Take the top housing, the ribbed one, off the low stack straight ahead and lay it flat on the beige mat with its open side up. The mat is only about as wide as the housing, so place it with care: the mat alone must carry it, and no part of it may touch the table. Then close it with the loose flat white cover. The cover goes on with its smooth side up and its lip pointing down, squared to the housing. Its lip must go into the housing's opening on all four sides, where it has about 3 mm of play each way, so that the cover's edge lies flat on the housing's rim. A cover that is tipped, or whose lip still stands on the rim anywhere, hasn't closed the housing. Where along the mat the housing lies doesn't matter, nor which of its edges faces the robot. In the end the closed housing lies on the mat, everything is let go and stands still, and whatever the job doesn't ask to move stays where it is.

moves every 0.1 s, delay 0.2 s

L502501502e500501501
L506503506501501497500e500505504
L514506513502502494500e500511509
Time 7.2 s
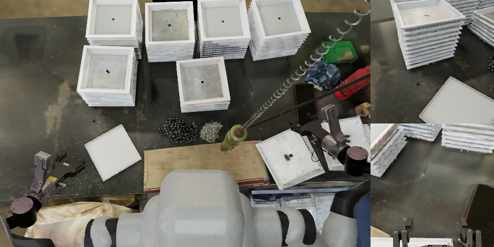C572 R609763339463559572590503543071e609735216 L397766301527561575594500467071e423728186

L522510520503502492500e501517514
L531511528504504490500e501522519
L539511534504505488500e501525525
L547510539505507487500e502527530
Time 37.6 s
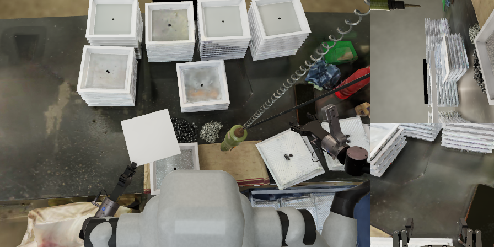C572 R609763339463559572590503543071e609735216 L455757294547502588499600499010e460722176

L512552477501509498490e448506505
L513555467500511500490e447504509
L510550461499513501490e451502511
L506540463498512502490e461500511
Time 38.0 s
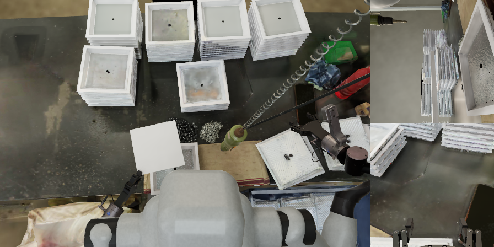C572 R609763339463559572590503543071e609735216 L460776285557498582502600502010e443723177

L502525475499508502490e476500508
L501510490500503501490e490500504
L500502499
hold
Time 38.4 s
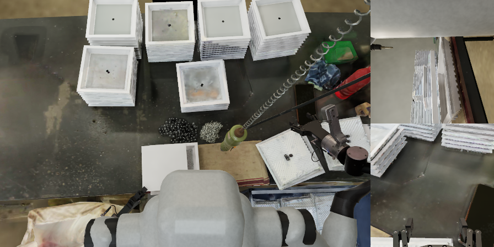C572 R609763339463559572590503543071e609735216 L462787275566500575500600500010e431723179

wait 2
L500502500
L500504500
L500504500
L500503500
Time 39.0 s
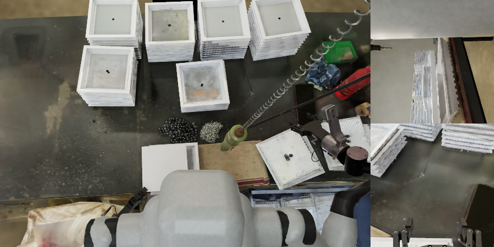C572 R609763339463559572590503543071e609735216 L462788275566500575500600500010e431724180

L500503499e491500504
L500504499e489500504
L501504499
L501504500
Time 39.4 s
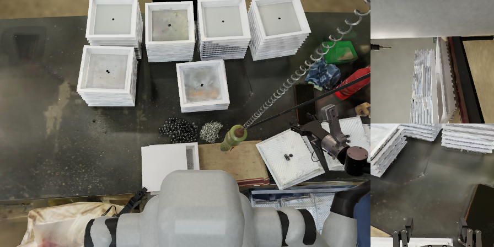C572 R609763339463559572590503543071e609735216 L461789275566500575500600501010e429724181

L500504500
L500504500
L500500500
L500500500500500500490
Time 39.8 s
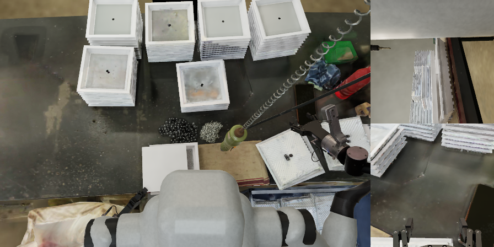C572 R609763339463559572590503543071e609735216 L462789275566499575500600501010e428724181

hold
hold
L500500500500500500516
L500500500500500500516
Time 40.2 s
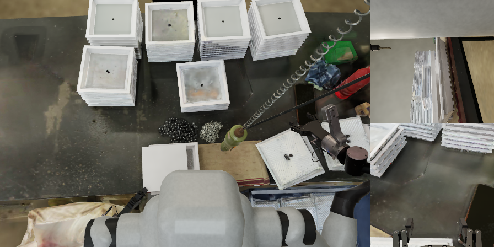C572 R609763339463559572590503543071e609735216 L462789275566499575500600501010e428725181

L494500500500500500513
L488499499
L484499500e485496504
L484500500e484495505
